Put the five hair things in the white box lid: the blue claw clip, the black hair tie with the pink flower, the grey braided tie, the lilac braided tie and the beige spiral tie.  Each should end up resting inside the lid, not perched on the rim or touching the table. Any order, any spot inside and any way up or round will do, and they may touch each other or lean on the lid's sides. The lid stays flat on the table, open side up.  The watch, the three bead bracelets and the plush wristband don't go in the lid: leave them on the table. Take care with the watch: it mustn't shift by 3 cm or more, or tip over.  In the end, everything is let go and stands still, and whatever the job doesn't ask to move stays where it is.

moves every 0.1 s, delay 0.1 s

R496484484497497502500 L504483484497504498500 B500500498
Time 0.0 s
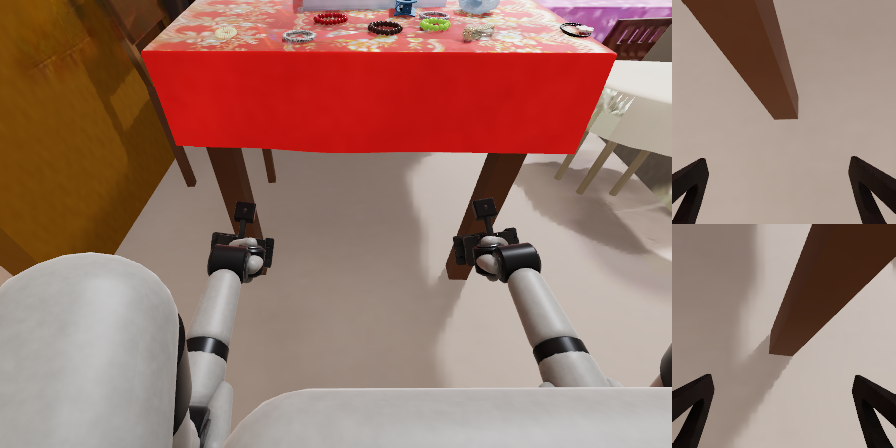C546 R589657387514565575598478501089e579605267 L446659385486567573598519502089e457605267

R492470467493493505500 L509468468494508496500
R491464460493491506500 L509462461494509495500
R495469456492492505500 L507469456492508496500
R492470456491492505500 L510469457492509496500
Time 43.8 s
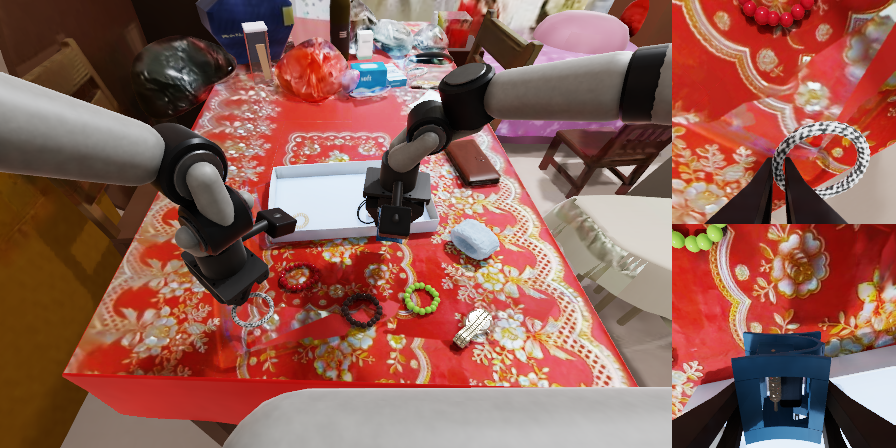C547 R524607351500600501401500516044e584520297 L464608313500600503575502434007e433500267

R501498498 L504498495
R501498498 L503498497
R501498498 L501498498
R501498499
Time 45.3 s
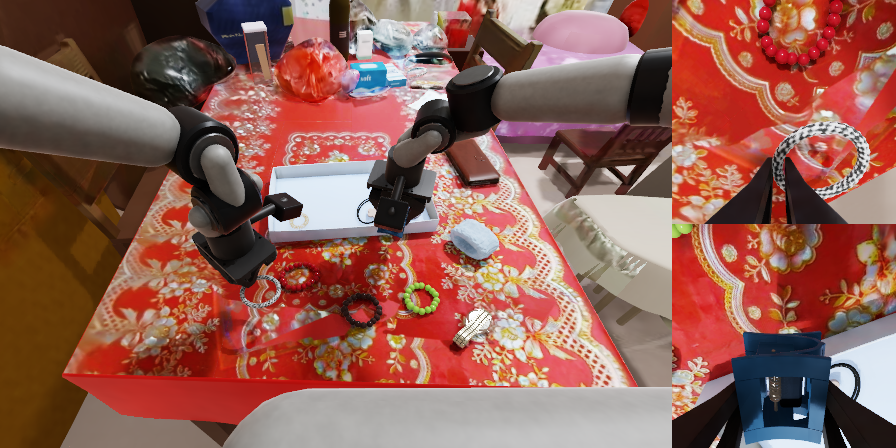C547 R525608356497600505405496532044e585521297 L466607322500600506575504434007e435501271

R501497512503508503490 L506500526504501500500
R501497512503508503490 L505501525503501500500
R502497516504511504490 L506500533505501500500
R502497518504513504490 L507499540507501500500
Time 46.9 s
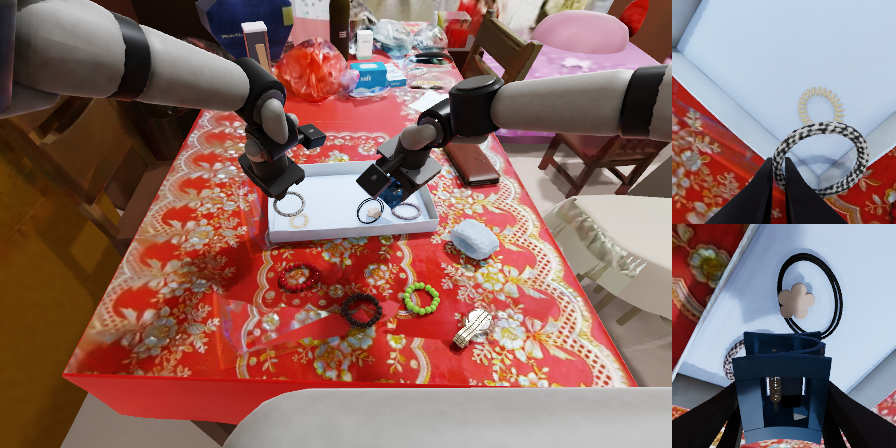C547 R529607376491597524439476575044e586525298 L472605373498594533570525433007e449512292

R498497512503507503490 L510501524504501499500
R499497515504510503490 L509510521
R500497521506515504490 L507517528502501499500
R499497518505511503490 L506515522
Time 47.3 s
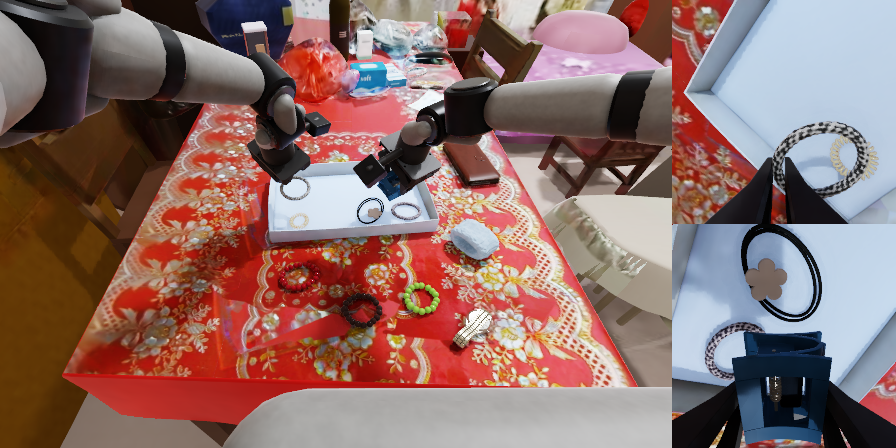C547 R530607381491595529450471581044e585527299 L474606382499593537570527434007e454516297

R499500517504511504490 L508520509
R501501522506516505490 L506524507
R502507523506516504490 L503520504
R499513520505513504490 L503513500
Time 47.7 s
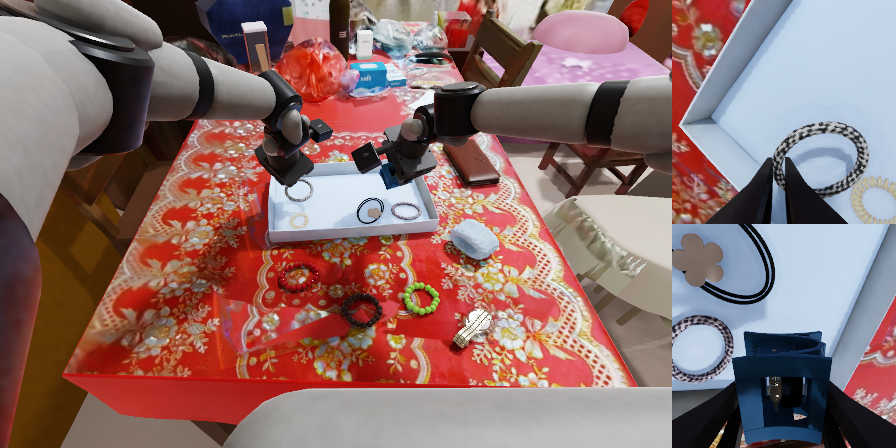C547 R532609389494593537471463588044e582532301 L475615386499593537570527434007e458522300

R497519513503507502490e491522507 L502504502500501500516
R498523508 L500501504501500500516
R499517504 L501499503501500500510e497503501
R499507502 L502498502
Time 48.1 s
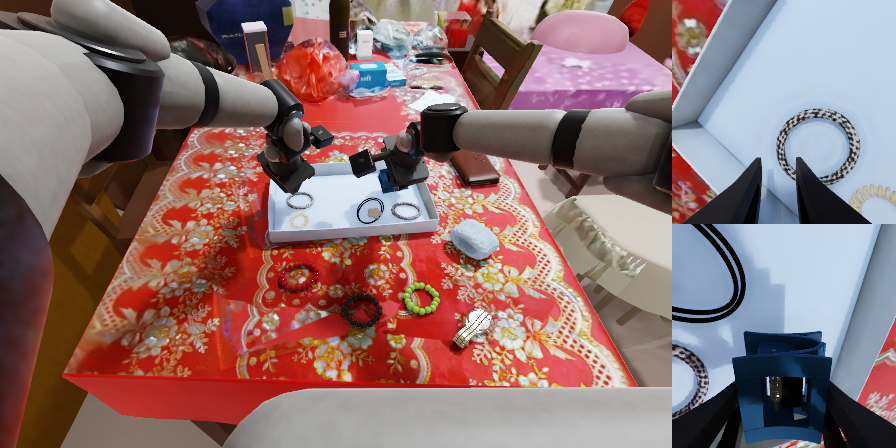C547 R532618392495592538478462590044e579538303 L476616388500593538569527433022e458524301

R496497505502499501516 L501490498
R497496505502499500516 L495482497
R499494505502500500512 L493473496
R499494504 L492471493
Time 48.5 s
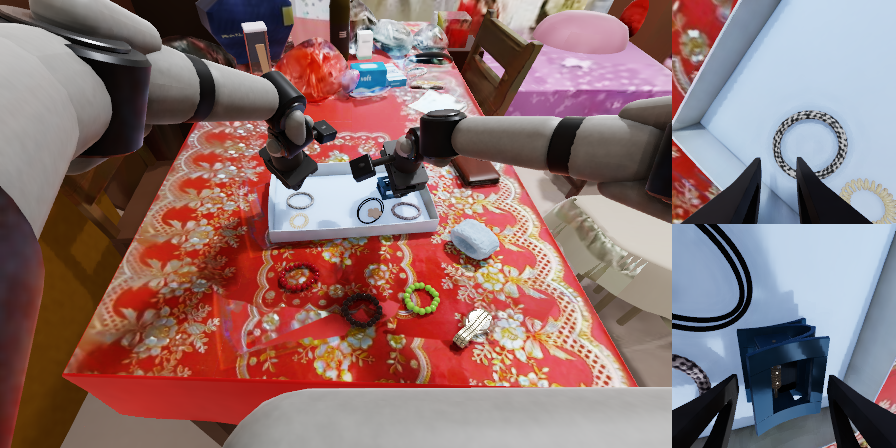C547 R532618392494592538478462590058e579539303 L477610386501593537569526432022e456521299

R500484502 L488474487501499501540
R500475501 L484476484501499501540
R504468498502500499527 L479475478501499501540
R510468495502501499527 L476473473501499501535
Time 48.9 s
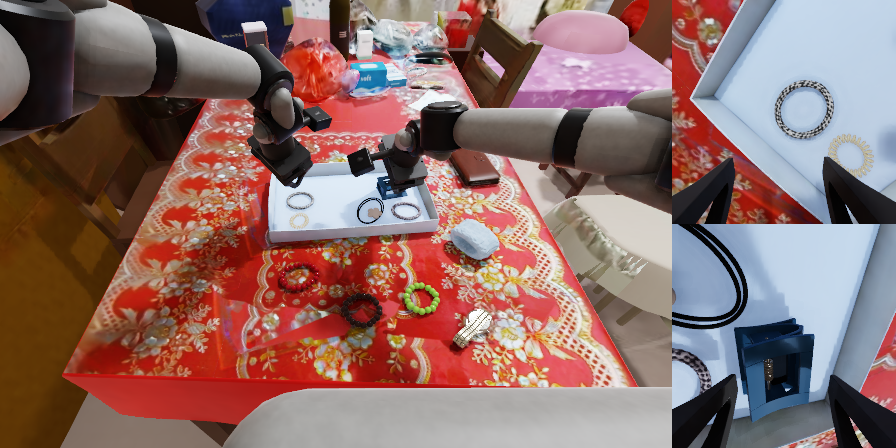C547 R530611392492592539477460589071e581536302 L473601378502593536568525432067e450512293

R515472488501501499520 L476474474502499501523
R517474484501501499507 L478475477502499501509
R519476481 L487484488e485491484
R519479482 L495492499e492499495
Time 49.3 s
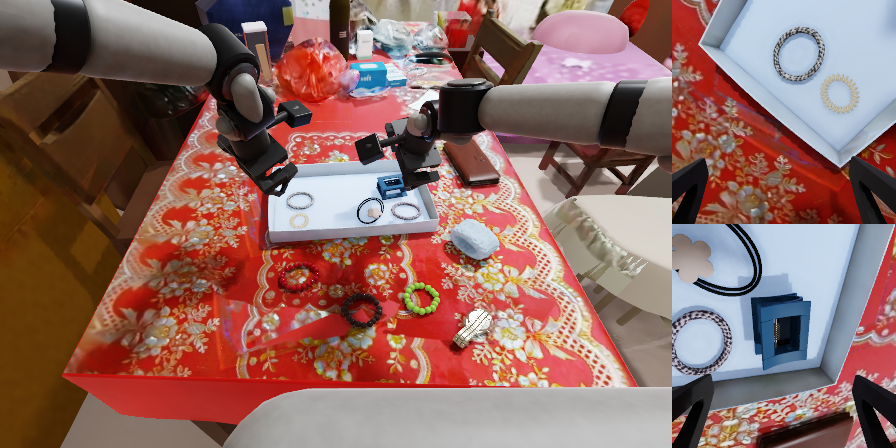C547 R534602385492592539476460589089e588529298 L466593368501593537569526432089e443505284

R517483485 L497499502
R513488492 L498504499
R510489494 L499502500
R508489494 L499502500
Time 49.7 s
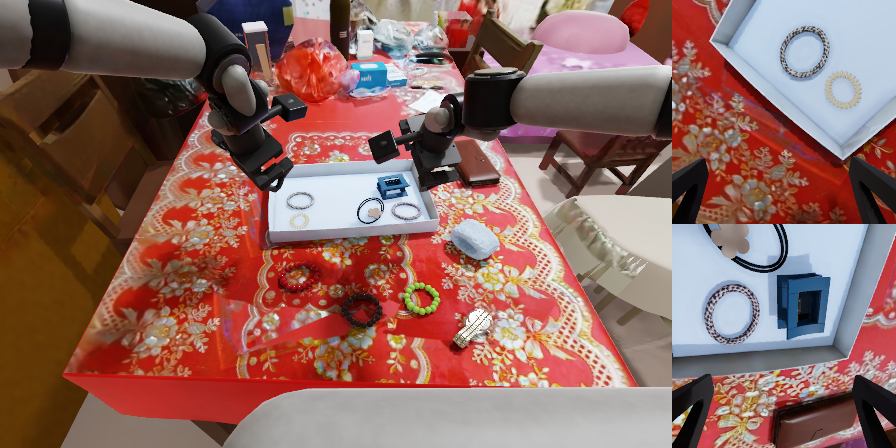C547 R539598379493592539477461589089e593524293 L465592368501593537569526433089e441504283

R508490494
R508491497
R507492497
R506492497
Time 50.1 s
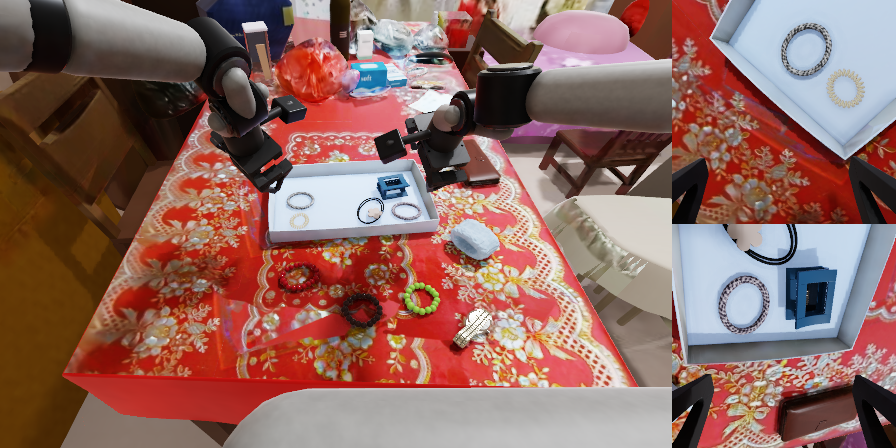C547 R541596376493592539477461589089e595521291 L465592368500593537569527433089e441505283

R505492497
R506492498
R505494499
R504495501
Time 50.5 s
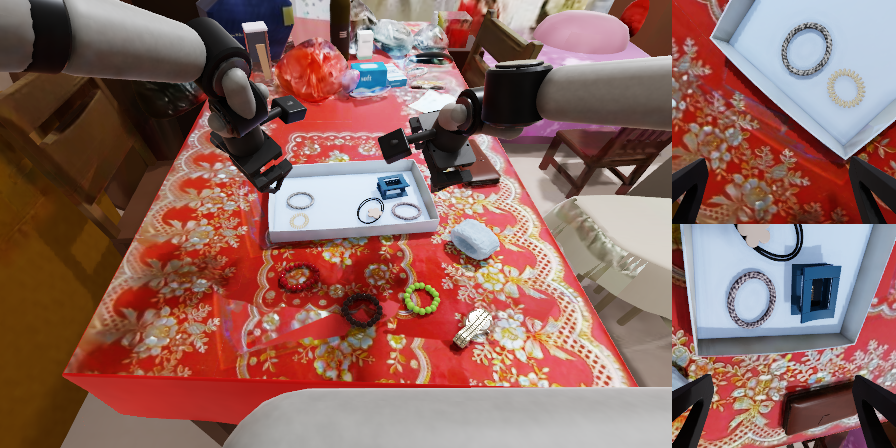C547 R542594374493592539477460589089e597520289 L465592368500593538569527433089e441505283

R502496502
R501497502
R502497502
R501497502
R501497502
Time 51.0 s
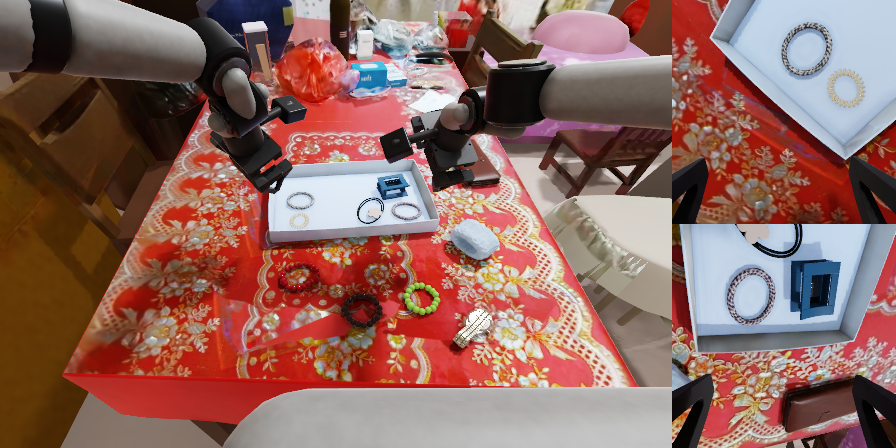C547 R542594375493592540477460589089e597520289 L465592368500593538569527433089e441505283

R500498501
R500498501
hold
hold
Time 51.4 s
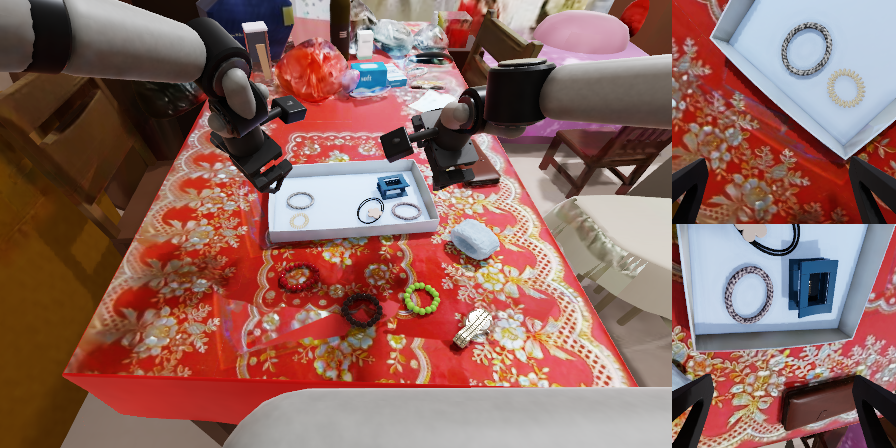C547 R542593375493591540477459588089e597520289 L465592368500593538569527433089e441505283

hold
hold
hold
hold
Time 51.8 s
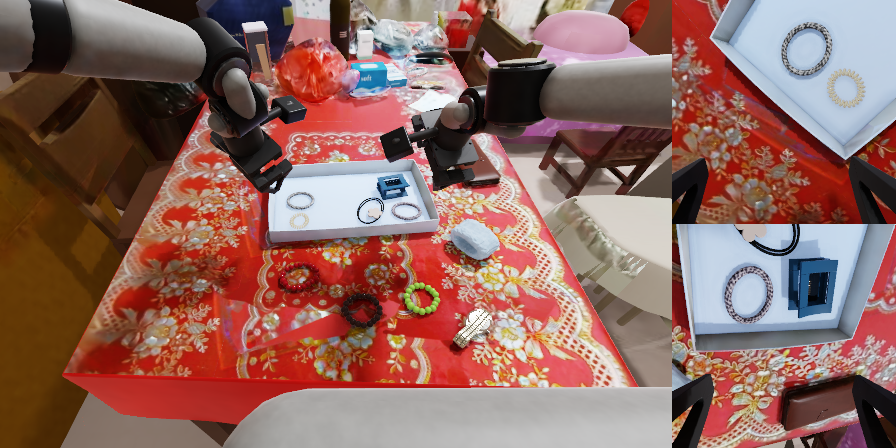C547 R542593375493591540477459588089e597519289 L465592368500593538569527433089e441505283

hold
hold
hold
hold
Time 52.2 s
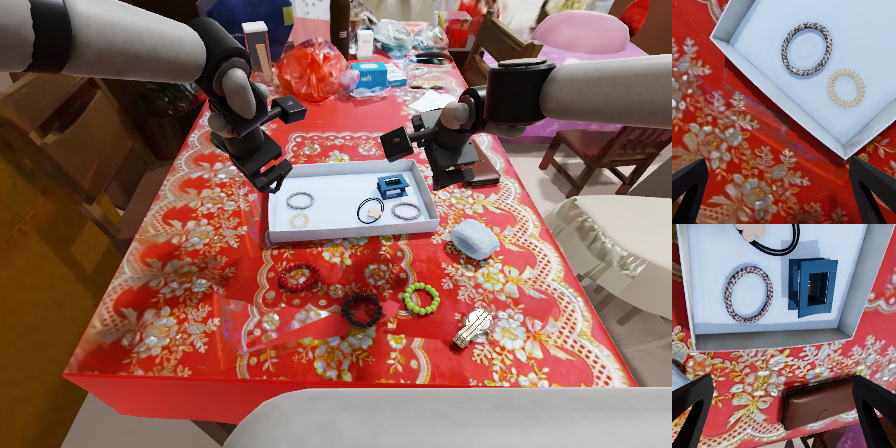C547 R542593375493591540477459588089e597519289 L465592368500593538569527433089e441505283

done
